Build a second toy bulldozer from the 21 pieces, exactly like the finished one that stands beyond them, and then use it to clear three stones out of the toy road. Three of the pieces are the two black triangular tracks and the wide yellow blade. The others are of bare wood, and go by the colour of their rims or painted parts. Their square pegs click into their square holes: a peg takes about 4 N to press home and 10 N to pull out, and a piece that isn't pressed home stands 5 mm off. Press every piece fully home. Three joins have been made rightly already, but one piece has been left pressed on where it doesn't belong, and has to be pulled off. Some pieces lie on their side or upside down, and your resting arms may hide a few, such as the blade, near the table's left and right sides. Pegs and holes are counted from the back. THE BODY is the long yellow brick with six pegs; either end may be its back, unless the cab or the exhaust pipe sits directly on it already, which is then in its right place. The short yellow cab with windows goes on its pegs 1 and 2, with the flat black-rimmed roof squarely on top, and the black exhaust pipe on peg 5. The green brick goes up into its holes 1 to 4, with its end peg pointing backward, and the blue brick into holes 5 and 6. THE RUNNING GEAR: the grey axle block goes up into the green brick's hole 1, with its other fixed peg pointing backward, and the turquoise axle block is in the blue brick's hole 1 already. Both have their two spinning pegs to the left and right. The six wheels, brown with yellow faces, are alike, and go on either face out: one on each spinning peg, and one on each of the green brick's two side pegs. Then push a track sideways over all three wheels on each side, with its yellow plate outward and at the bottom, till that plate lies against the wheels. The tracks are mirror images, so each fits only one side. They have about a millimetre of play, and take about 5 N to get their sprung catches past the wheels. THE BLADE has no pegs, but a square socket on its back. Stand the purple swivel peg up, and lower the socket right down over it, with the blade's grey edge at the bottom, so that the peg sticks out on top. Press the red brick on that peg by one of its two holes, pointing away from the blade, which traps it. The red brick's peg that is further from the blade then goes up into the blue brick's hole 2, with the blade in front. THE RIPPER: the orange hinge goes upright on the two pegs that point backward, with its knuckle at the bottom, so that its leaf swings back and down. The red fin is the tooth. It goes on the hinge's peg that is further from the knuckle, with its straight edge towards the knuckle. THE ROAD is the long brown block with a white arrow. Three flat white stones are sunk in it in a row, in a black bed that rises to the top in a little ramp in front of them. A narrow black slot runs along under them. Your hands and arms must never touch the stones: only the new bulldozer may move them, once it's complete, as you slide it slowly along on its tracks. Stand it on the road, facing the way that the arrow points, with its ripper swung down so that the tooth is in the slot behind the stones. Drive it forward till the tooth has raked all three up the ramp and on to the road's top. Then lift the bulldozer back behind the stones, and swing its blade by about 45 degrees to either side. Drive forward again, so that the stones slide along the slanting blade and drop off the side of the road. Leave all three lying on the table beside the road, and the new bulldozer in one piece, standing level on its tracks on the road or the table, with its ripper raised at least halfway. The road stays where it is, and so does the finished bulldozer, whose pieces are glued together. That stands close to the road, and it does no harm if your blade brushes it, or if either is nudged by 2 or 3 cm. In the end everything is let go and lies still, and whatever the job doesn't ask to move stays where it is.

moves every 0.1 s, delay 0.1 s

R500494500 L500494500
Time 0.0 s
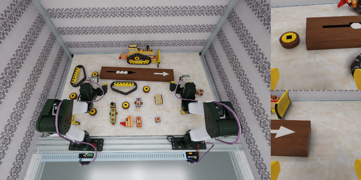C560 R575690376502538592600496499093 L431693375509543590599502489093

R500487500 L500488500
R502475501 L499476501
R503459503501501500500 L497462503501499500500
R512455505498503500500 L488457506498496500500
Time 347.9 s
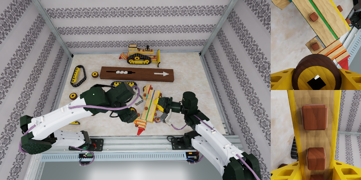C560 R526669326408525529476403507031 L495654307545589509556480419051

L499501498
L498501499
L498501499
L502501500499502500490
L506502500499504500490
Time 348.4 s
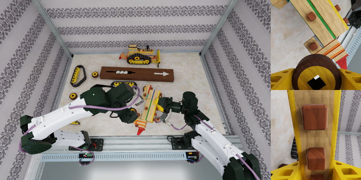C560 R526670326408525529476403507031 L496654307545589508555479419051

L508502501499505499490
L510502503499506499490
L511501504499506498490
L512499505500506497490
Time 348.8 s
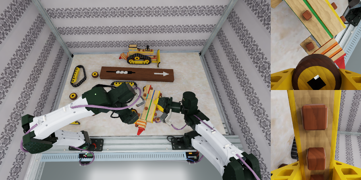C560 R526670326408525529476403507031 L497655306545589504552477418051

L513497506501506496490
L513496508501505496490
L512502509502504497490
L511506510503503498490
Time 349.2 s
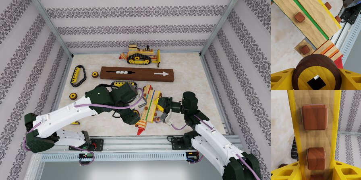C560 R526670326408525529476403507031 L499656305546589500548476415051

L508506510504502498490
L506511509503501500490
L505514508
L504514508503501501490
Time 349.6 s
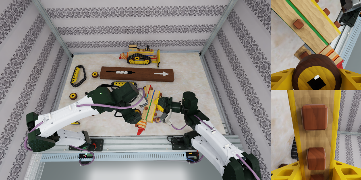C560 R526670326408525529476403507031 L501657306548588501546476414051

L504514508503501501490
L504514508504501502490
L504514509504501502490
L503512509504500502490
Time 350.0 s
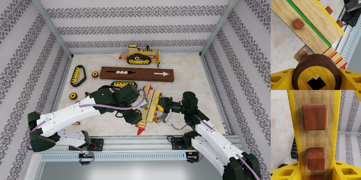C560 R526670326408525529476403507031 L502660307548588501545476414051

L502510509504500502490
L501508509503500502490
L501507508503500502490
L500507508503500502490
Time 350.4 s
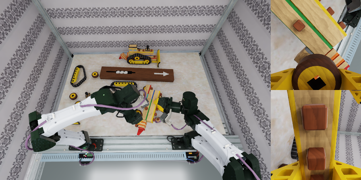C560 R526670326408525529476403507031 L502660307548588502545477414051

L500507507503500502490
L500507507503500502490
L500507507503500502490
L500507507503500502490
L500507507503500502490
L500506507502500502490
L500505506
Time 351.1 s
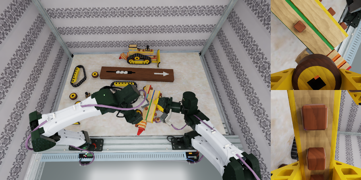C560 R526670326408525529476403507031 L503661307548588502545478413051

L500505506
L500504505
L500504505
L500504505
L500504505
L500503504
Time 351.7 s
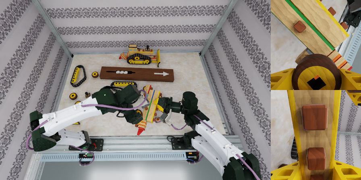C560 R526670326408525529476403507031 L503662308548588502545478413051

L499502503
L499501502
L499501502
hold
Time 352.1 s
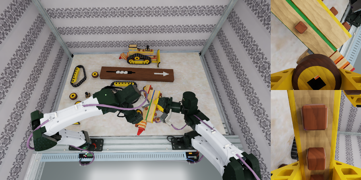C560 R526670326408525529476403507031 L503662308547588503544479413051

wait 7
L500502502501500500490
L500505503502501500490
L500505503
L500505504502501500490
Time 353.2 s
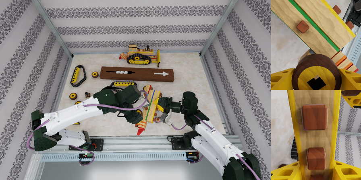C560 R526669326408525529476403507031 L502664309546589504544481413051

L500504505503501500490
L500504505
L500502503
L501500502
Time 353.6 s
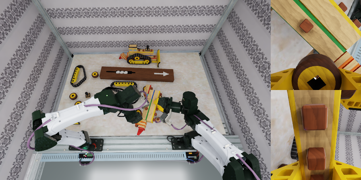C560 R526669326408525529476403507031 L502665310546589505544483412051

hold
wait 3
L500501500
L501502500
L501503500
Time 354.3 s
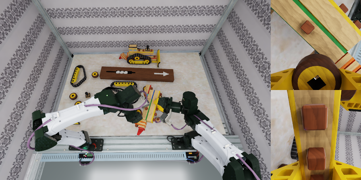C560 R526669326408525529476403507031 L502666310546589506544483412051

L501504500
L502504500
L502504499500501500490
L502503499
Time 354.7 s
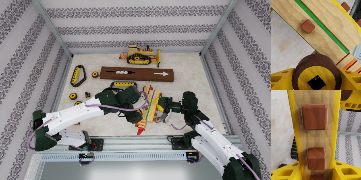C560 R526669326408525529476403507031 L503666310546589506544483412051

L501503499
L501502499
L501502499
L501502499
L501502499
L501502499
L501502499
L501502499
L501502499
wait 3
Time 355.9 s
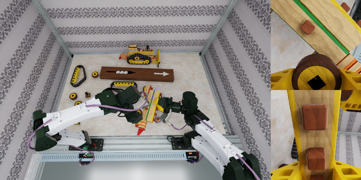C560 R527670326408526529475403508031 L503667310546588506543483411051

hold
L501500498
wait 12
L500500499499500499490
L500500498
L500500498
L500500497
L500500497
L500500497
L500500497
L500500497
L500499497
R500502499 L499498498
R500502499 L499498498
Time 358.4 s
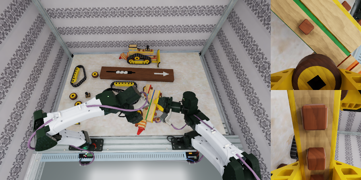C560 R526669326408525529476403507031 L503668310547588506543483412051

R500502499 L499498498
L499498498
L499498498
L499498498
L499498498
L499498498
L499498498
L499498498
L499498498
L499498498
L499498498
L499499498
L499499498
L499499498
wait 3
R501502500
R501502500
R500502500
R499493500502499501490 L497509497498500503490
R497485501504499503490 L495517495497500505490
R498485501504499503490 L495517496497500505490
R497477502505498505490 L493520495497500507490
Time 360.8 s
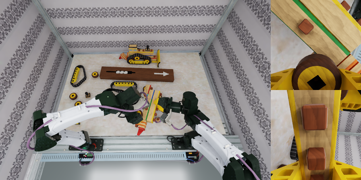C560 R526669326407525528476403507031 L503668309547588505543482412051

R496471502507498507490 L490522494496500508490
R495467502508497508490 L488524493496500510490
R495467503508498507490 L488523495496500510490
R495464503509498508490 L487525494495500511490
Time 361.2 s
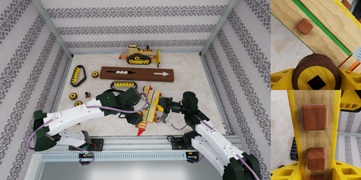C560 R526669326407525527477403507031 L503669309547588504543481411051

R495461502510497509490 L486526494495500511490
R495458502510497510490 L485528493495500512490
R494455502511496510490 L484530492494500513490
R494452502512496511490 L483531492494500514490
R494450501512496511490 L482532491493500514490
R494450501512496511490 L482532491494500514490
R493450501512496511490 L482532491494500514490
R494450501512496511490 L482532491493500514490
R494450502512496511490 L482532491493500515490
R494450502512496511490 L482532491493500515490
R494450502512496511490 L482532491493500514490
R494450501512496511490 L482532491493500514490
R493450501512496511490 L482532491493500515490
R494451501512496511490 L482532491493500515490
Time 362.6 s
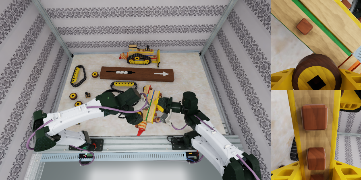C560 R526669326407524527477403507031 L503668309548588505542482411051

R494452502512496511490 L482533492493500515490
R494452502512496511490 L482533491493500515490
R494452502512496511490 L482533491493500515490
R495463502509497508490 L485529494494501511490
R496471503508498506490 L488526496495502508490
R497478503506499505490 L490523498496502506490
R498482504505500504490 L492521499496502505490
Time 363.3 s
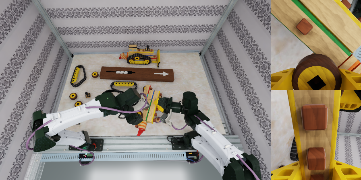C560 R526669325407525527476403507031 L503669309549587505542481411051

R498486504505500503490 L494518500497502504490
R499488504504501502490 L494516500497502504490
R499491505504501502490 L495514500497502504490
R500493505504501501490 L496512501498501503490
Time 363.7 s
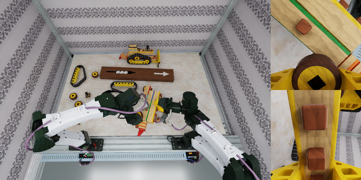C560 R526669325407525527476403508031 L504669308550587504541481411051

R500496505503502500490 L497510502498501503490
R500499505 L498508503499501502490
R501501505502502499490 L498507504
R501500505502502499490 L498507504
R501500505 L498507503
R501500505 L498507503
R501501505 L498507503
R500500504 L498507504
R500500504 L498507503
R501500505 L498507503
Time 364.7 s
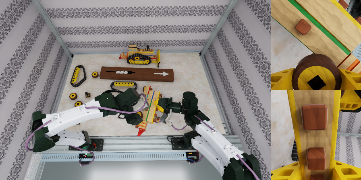C560 R526669325407525527476403508031 L504669308550587504540481410051

R501500505502502499490 L498507503
R501500505 L498507503
R500500504 L498507503
R501501505 L498507503
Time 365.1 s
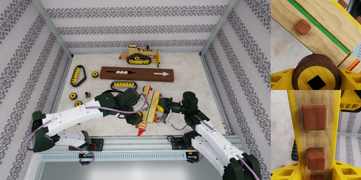C560 R526669325407525527476403508031 L504669308550586503539481410051

R501500505 L499507503
R501500504 L498507502
R500500503 L498506502
R500499503 L498505502
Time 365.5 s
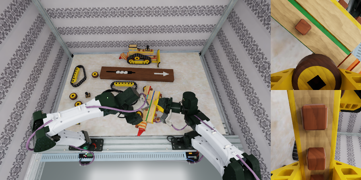C560 R526670325407526527476403509031 L504669309550586502539480410051

R500499504 L498505502
R500499504 L498505502
R500499504 L498505502
R500499504 L498505502
R500499504 L498505501
R500499503 L498504501
R499499503 L498504501
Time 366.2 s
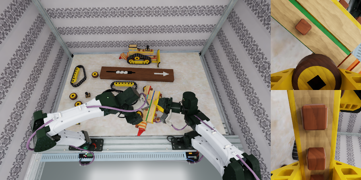C560 R527670325408526528475403508031 L504670309550587502539479410051

R499499503 L498503501
R500499503 L498503501
R500498503 L498503501
R500498503 L498503501
R500498503 L498503501
R505498509502505500490 L498503501501499501514
R510498515503509499490 L498502501501499501514
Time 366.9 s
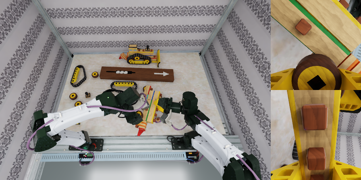C560 R527670326408526528475404508031 L504670309550587502539479410051

R520497524505516497490 L498502501501499501512
R528498531505522495490
R535499536505526494490 L497491500
R540501538504529493490 L493484497
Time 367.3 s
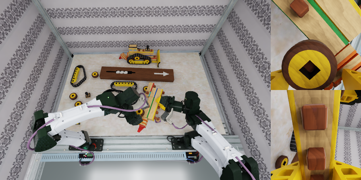C560 R532668331412525540475403504031 L502671311548588503542481411064

R544503538503531492490 L494474504500500500500
R545505532502530491490 L498462513502499499500
R542509525500526491490 L510462528504497498500
R539511520499524491490 L519472537505495499500
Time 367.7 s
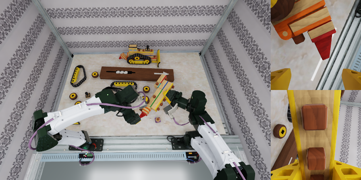C560 R542665340425524561472404504031 L500669312543590502544481412064

R537514517498522491490 L521485540504495501500
R537514514497521491490 L520492543505494502500
R538514513497521491490 L519491546507494502500
R539513512498521491490 L519490547508494501500
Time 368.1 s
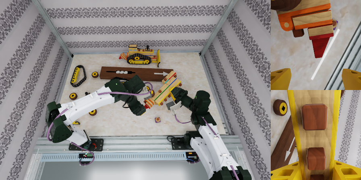C560 R552664346440526576469405508031 L506670325537593503551483416064

R539512509498521491490 L518492548508494501500
R539511508498521490490 L516495548508494501500
R540511507498521490490 L515497548508494502500
R541511506497521490490 L513499547508494502500
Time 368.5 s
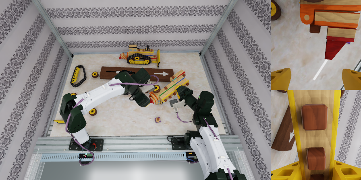C560 R561664348454527585466406511031 L510674338532595507557487419064

R542510505496521490490 L512501547508494502500
R542509503496521491490 L510503547507494503500
R540508502494521491490 L509504548507494503521
R539509500492521492490 L507506547507494503521
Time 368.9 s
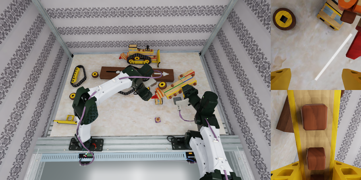C560 R570663350469528591465408517031 L512680349527596509562490422069

R539510499490520492490 L505508545507494503511
R540511497488520493490 L504510543507495503500
R540514496486521493490 L504512543507495503500
R537517495484519494490 L503512539507496503500
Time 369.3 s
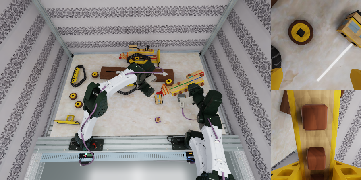C560 R580660350486533593465410526031 L513690362521597512568494426084

R539518491482521494490 L505516532507497501500
R544519488479523494490 L508519525507499500500
R547519483478524494490 L510509519507500498500
R547519479477525494490 L511500517508500497500
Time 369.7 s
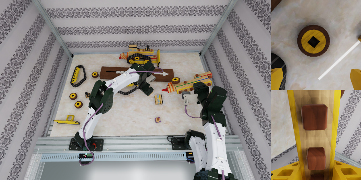C560 R589659350502544590469415543031 L513699367516598511569496428084

R546518473476524493490 L509494515508500497500
R544518470474524494490 L508491514508500497500
R541518466473523494490 L508491513507500497500
R538518463472522495490 L507491513507500497500
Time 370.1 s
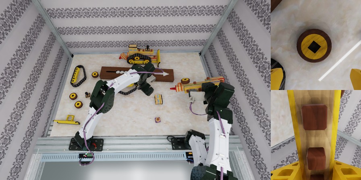C560 R599657346519554582477422558031 L513700367517598511569497428084

R523521467470516499490 L508490513507500497500
R510523472468510503490 L508491512507500497500
R494525479467503507490 L507490512507500497500
R483526481467499510490 L507491512507500497500
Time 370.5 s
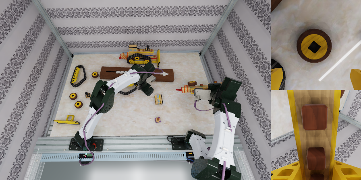C560 R605656343527570566485436575031 L513700367517598511569497428084

R476526481467497511490 L507490512507500497500
R477525478469497510490 L508489513507500497500
R482525476472498508490 L508488513507500497500
R484524474474499507490 L508488513507500497500
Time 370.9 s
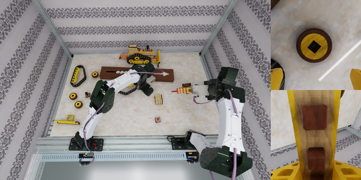C560 R598656344516583553486448585031 L513700367516598511569497428084

R485523474475499506490 L508488513507500497500
R485521475476498505490 L508488513507500497500
R487521475477498505490 L508488513507500497500
R491521474480499503490 L508488512507500497500
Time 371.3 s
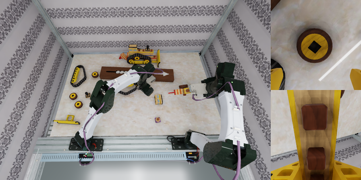C560 R595657344511588545486456589031 L513700368516598512569497428084

R491521474479499503490 L508489511506500497500
R489520474479498503490 L506491508505500497500
R488519475478498504490 L505492505503500498500
R491519474480499503490 L504493504503500498500
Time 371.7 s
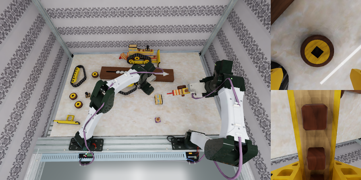C560 R593657344508591542486460590031 L514699369517597515569499428084

R494519473481499502490 L504493503
R496520472482500501490 L504493503
R497519474483499501490 L504493503
R497519475483499500490 L503493503
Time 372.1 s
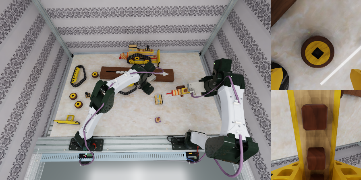C560 R592657344506592539486462591031 L514699370518597516570499428084

R497519475484499500490 L503493503
R497519475484499500490 L503493503
R498519475484499500490 L504493503
R498519475484499500490 L504493503
R498519475484499500490 L503494502
R498519475484499500490 L503494502
R498519475484499500490 L503494502
R498518476484499500490 L503494502
R498516478486499500490 L503494501
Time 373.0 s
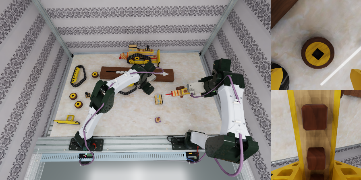C560 R591658343505594535486466593031 L514699370518597516570499428084

R499512481489499499490 L503494501
R500510483491500499490 L502494502
R500509484491500499490 L503494501
R501509484491500498490 L503494501
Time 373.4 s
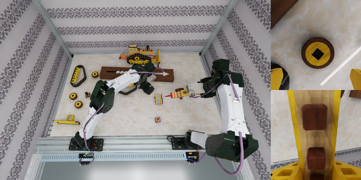C560 R591659342505594533486468594031 L514699370518597516570499428084

R501509484492500498490 L503494501
R501509484492500498490 L503494501
R501509484492500499490 L503494501
R501509484492500499490 L503494501
R501509484492500499490 L503494501
R501509484492500499490 L502494501
R501509484492500499490 L502495501
R501509485492500499490 L502495501
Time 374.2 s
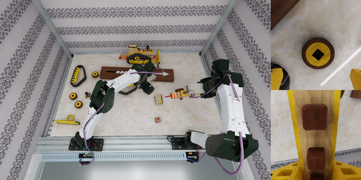C560 R591660341505595531486470594031 L514699370518597517570499428084

R501508488494500499490 L502495501
R501505492496500499490 L502495501
R501504495 L502495501
R501503496 L502495500
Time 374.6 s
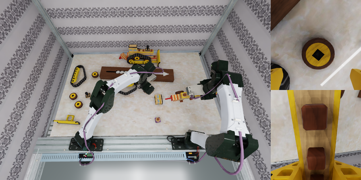C560 R591661339505596527486473595031 L514699370518597517570499428084

R500503496 L502495500
R500503496 L501496500
R500503496 L507503500
R500502496 L514511499502500498500
R500502496 L514518500
R500502497 L512525501
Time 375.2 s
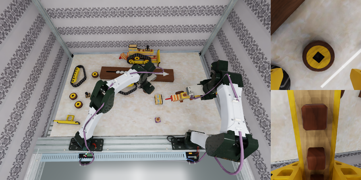C560 R591661339506596527486474596031 L516698372520596519569500428084

R500502497 L508529498
R500502497 L504533497497499502500
R500502497 L502531495496499503500
R500501498 L502529495496499503500
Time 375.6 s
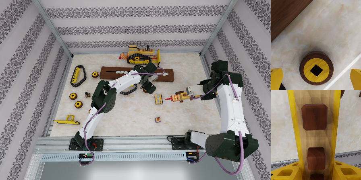C560 R591661339506596527486474596031 L519702374522595521569500428084

R500501498 L501527495497499503500
R500501498 L502523495497499502500
R500501498 L502517495
R500501498 L501515494
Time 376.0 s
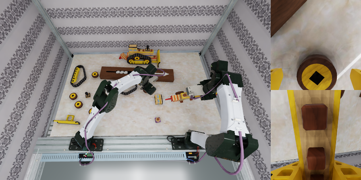C560 R591661338506596527486474596031 L519705374521596520569501428084

R500501498 L498516495497499502500
R500500498 L496516497497499502500
R500500498 L494516498497499503500
L494516497497499503500
L496516496497500502500
L496516495497500502500
L496516495497500502500
L496516495497500503500
L495517494496500503500
